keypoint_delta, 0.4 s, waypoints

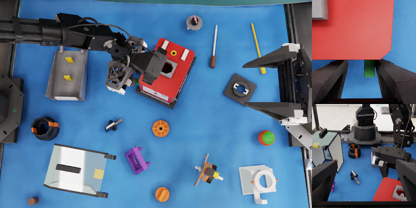R 185 498 152, -100 1 2, 2 -3 100, 68. L -49 745 249, 24 96 -10, -40 0 -92, 30. Camera 790, 1 97 22, 100 -1 0

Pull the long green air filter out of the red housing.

R500500500500500500500500500 L498503495508501524484501468
